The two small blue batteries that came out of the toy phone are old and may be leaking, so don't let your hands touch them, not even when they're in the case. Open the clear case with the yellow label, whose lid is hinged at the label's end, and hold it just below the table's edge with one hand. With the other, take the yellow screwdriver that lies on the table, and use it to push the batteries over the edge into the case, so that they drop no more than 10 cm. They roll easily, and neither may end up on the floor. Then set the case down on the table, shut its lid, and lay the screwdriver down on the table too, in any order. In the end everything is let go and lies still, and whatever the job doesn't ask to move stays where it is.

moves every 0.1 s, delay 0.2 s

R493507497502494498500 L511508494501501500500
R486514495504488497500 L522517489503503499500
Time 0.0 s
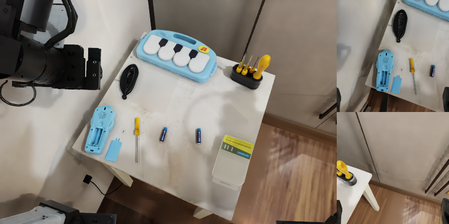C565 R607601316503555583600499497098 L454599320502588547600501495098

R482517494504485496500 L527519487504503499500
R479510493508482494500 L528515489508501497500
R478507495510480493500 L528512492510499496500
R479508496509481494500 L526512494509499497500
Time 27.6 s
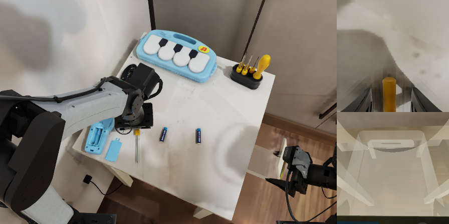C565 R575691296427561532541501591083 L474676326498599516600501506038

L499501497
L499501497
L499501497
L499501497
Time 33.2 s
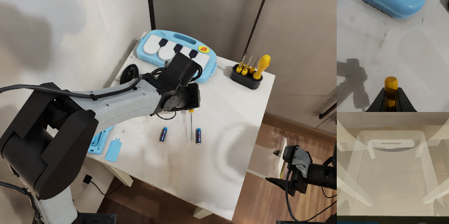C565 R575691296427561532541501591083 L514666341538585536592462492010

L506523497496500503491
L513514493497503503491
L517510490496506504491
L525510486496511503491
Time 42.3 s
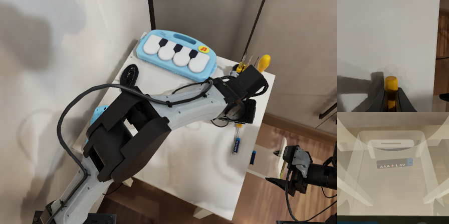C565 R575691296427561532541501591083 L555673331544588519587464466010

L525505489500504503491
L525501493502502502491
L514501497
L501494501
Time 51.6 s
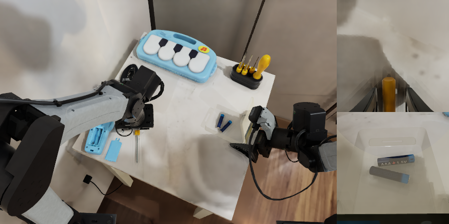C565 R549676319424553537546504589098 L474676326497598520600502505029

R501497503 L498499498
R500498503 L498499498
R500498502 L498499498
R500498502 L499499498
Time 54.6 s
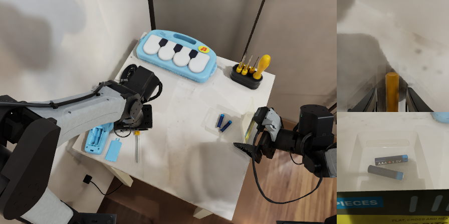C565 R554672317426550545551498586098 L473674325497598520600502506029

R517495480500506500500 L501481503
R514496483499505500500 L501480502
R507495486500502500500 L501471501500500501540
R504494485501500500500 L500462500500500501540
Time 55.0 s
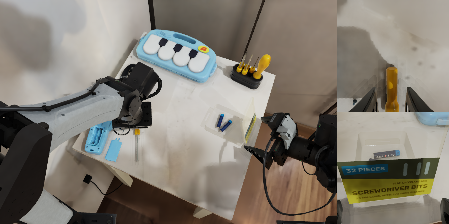C565 R559667314429548552556494582098 L474670325498598521600501506029

R502494486502499500500 L499460500499500501540
R497477495508497500500 L498452499499499501530
R493463502513496500500 L497449496497500502520
R492460510513498500460 L496463494497500502505
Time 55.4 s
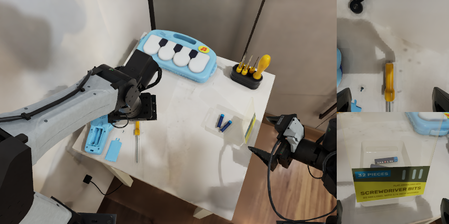C565 R560662312429544555556489582098 L475657327499597523600500506092

R491462516510500500460 L495480493497500502500
R482485519500498500465 L494497491495500503500
R474502522492497499485 L496502494496500503500
R476510520490498499493 L498501498497500502500
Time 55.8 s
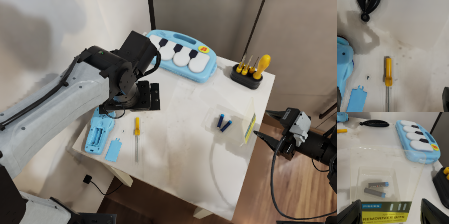C565 R556649317426535558553477582052 L474648326498597523600500506097

R476515521490499499500
R476515522491500499500
R479513521493501499500 L501502501
R482517520493503499500 L501503501
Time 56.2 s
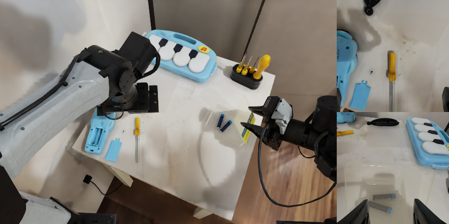C565 R548653321424542549547486587044 L474647326497598521600501506097

R485518517494504499500 L500503500
R486520517494504499500
R490519512495504499500
R494516508496504499500
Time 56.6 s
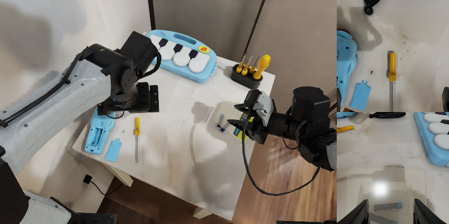C565 R541661325424549542546495589044 L474648326497598520600502506097

R495514506497504499500
R496512505498503499500
R496510505498503499500
R497509505
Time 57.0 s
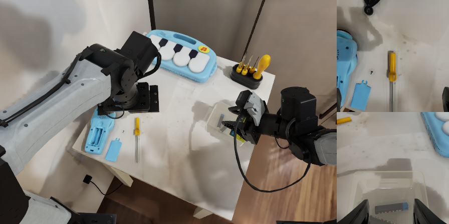C565 R539666325425552540547499588044 L474648326497598520600502506097

R497508505499502499500
R497505503499501501500
R496502500499500502500
R496500500
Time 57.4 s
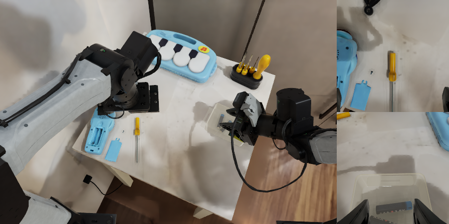C565 R538668325425554539547500588044 L474648326497598520600502506097

R496501500
R496501500
R496501500
R497501500
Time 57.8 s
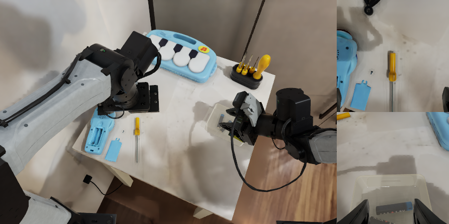C565 R538667325425553539547501588044 L474648326497598520600502506097

R497501500
R498501500
R498501500
hold
hold
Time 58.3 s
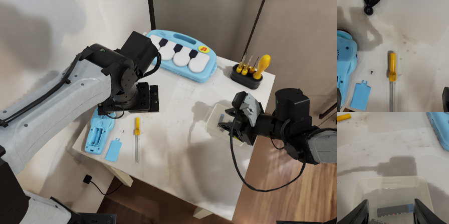C565 R537668325424553539547502588044 L474648326497598520600502506097

hold
hold
R508486495500500500540
R516470491500500499540
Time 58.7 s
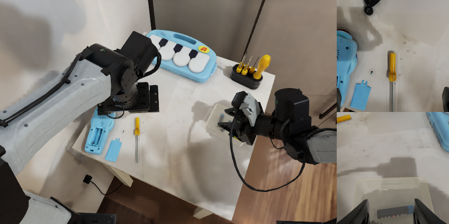C565 R537668326424552539547502588044 L474648326497598520600502506097

R522456488500499499535
R526452486500499499515
R525459483497499498508
R525465479495498498500
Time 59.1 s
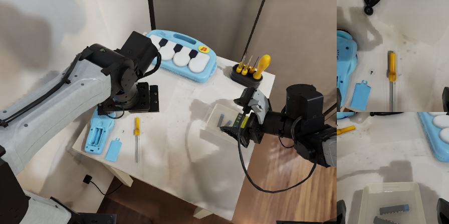C565 R541654325424549542547499588097 L474648326497598520600502506097

R518480482494498497500
R511493486494498498500
R504504489494498498500
R503505491496499498500
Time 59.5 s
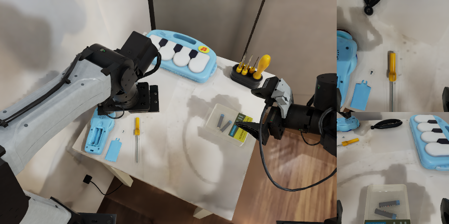C565 R547644322424550541547499588098 L474648326497598520600502506097

R503502495
R503501496
R502499498
R502498499
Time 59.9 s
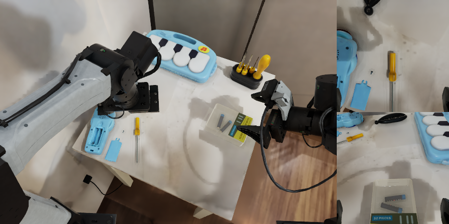C565 R547646320424552538546502589098 L474648326497598520600502506097

R502497500
R501497501
hold
hold
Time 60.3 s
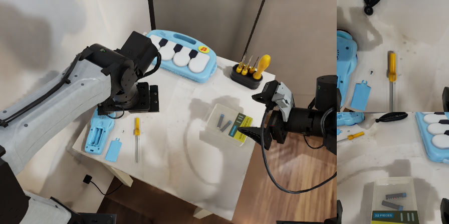C565 R548645319424553539546502589098 L474648326497598520600502506097

hold
hold
hold
hold
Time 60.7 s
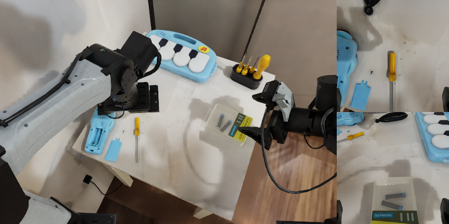C565 R548645319424553539546502589098 L474648326497598520600502506097

hold
hold
hold
hold
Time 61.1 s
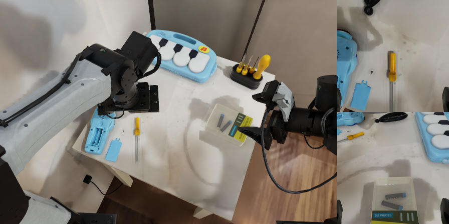C565 R548645319424553539546502589098 L474648326497598520600502506097

hold
hold
hold
hold
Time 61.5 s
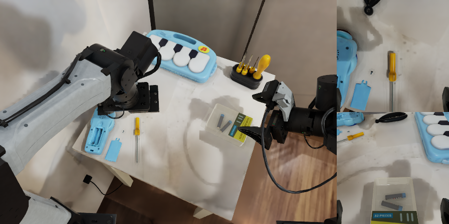C565 R548645319424552539546501589098 L474648326497598520600502506097

done
